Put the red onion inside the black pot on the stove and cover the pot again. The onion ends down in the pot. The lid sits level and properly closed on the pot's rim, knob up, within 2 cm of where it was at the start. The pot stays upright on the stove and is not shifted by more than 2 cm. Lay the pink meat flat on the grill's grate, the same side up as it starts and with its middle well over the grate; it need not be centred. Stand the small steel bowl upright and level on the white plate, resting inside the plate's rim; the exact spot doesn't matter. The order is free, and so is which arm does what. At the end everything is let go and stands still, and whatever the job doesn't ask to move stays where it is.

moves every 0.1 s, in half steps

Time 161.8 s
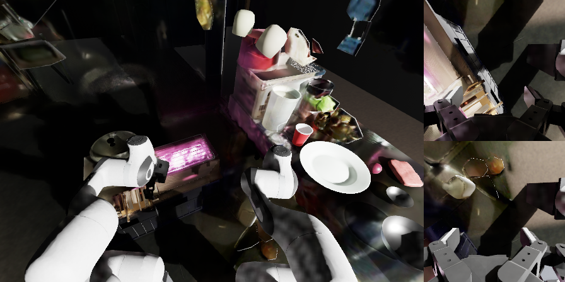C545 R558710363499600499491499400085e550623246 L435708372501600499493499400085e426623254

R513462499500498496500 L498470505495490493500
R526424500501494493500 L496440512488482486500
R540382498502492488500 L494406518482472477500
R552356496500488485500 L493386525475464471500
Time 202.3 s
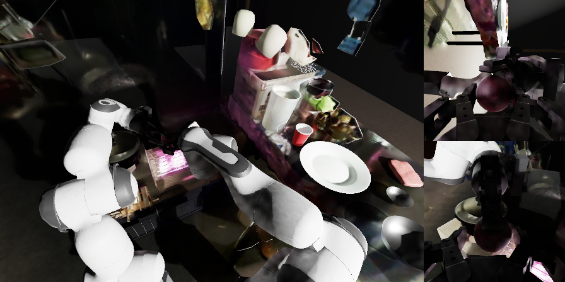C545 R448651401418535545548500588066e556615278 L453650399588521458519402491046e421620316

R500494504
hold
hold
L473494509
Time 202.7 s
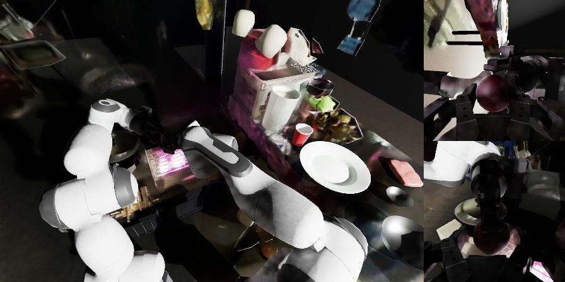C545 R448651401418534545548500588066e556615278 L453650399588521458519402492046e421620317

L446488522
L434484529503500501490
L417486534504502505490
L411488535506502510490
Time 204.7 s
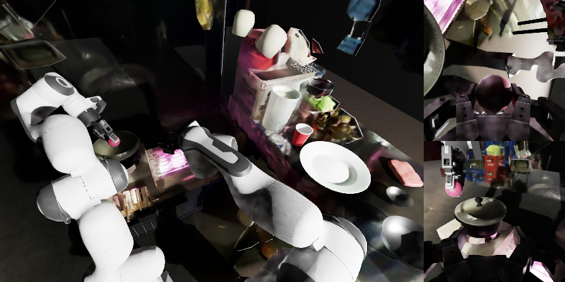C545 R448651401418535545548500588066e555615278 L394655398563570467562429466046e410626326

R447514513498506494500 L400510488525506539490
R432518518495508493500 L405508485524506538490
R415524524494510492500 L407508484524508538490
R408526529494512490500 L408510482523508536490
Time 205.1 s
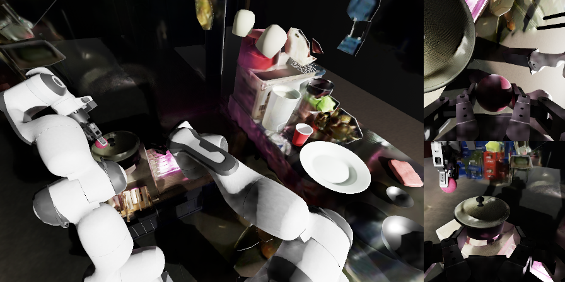C545 R439654402419538545549500587066e550615283 L380657397549583473572444459046e411624322

R405526533494512490500 L407512480523508536490
R432518528495510493500 L434508482520506526490
R431516531495510493500 L433508480520506526490
R429514532495512493500 L426510479520508528490
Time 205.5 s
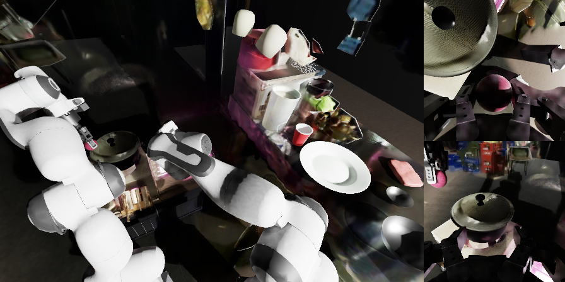C545 R428658404422543546551500586066e543616289 L370658395539590479578456455046e412622318

R416514533495514493500 L415512477521508535490
R434510523497512497500 L437508478517508525490
R428512525497510497500 L434508477518508527490
R425514527496510495500 L426510479519508529490
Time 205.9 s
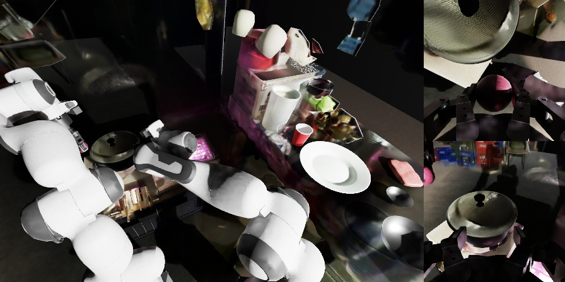C545 R417661408426548548554500584066e535619297 L358660393525596486582471451046e413620312

R413512532495512493500 L412512476521510535490
R432508524495510498500 L434508477515508526490
R428510525496510500500 L434508476515510526490
R425510529497510499500 L431506479516510528490
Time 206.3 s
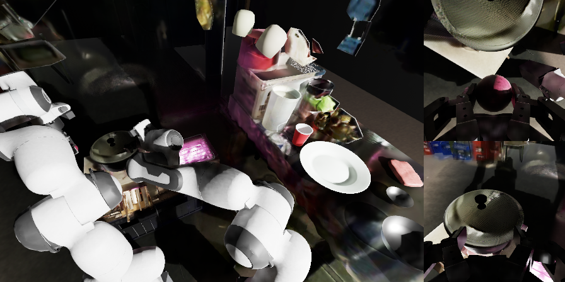C545 R407664410430552549557500582066e528622302 L348662391513599492584485448046e414618307

R423508530497512497500 L424508479517510530490
R430506525497510497500 L438506480515508526490
R436506522495508498500 L458502483511508517490
R446504522495506498500 L477498486509508511490
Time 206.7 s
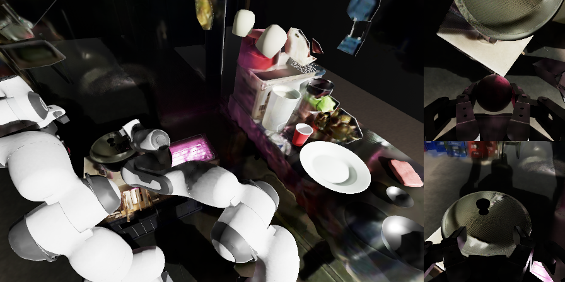C545 R397667412433555550560500580066e521626306 L340664390504600498585495447046e415617303

R455500521497506497500 L485496491506508510490
R463498520497506499500 L489494494504508509490
R468498517497506499500 L489494494504508509490
R474498515 L490494496504508509490
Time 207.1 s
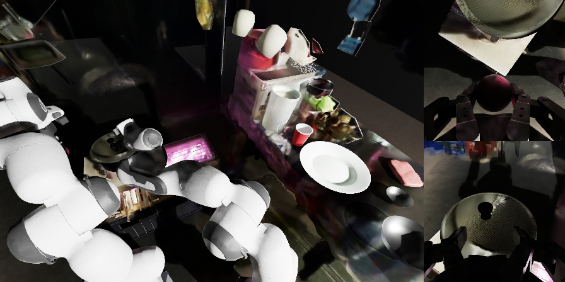C545 R392668414435556551561500579066e516629307 L339664389503600499584497446046e416617301

R478498514 L494494496503506507490
R479496513497504499500 L498494496
R479496513497506499500
R484496513
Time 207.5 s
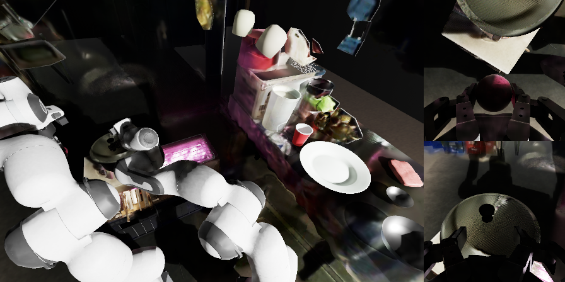C545 R389669414435557551562500579066e514631308 L339663389500600500583500444046e416616299

R489494511
R493494509 L496502502
R498494510
R499494507
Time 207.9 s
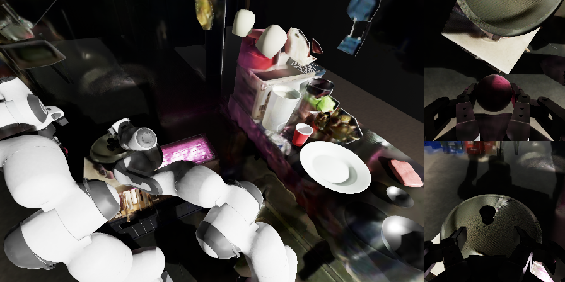C545 R388669415436557551562500578066e512631309 L339663388500600500583500444046e416616299

R500494506
R500494504
R500496504
hold
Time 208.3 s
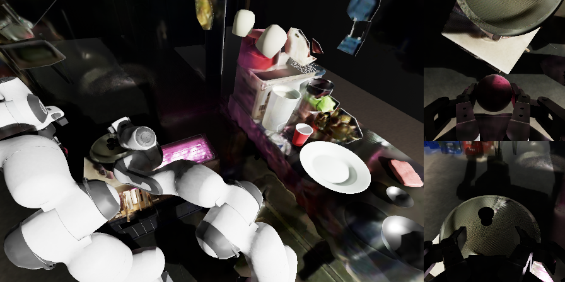C545 R388668416436557552563500578066e512632309 L339663388500600500583500444046e416616299

hold
hold
hold
hold
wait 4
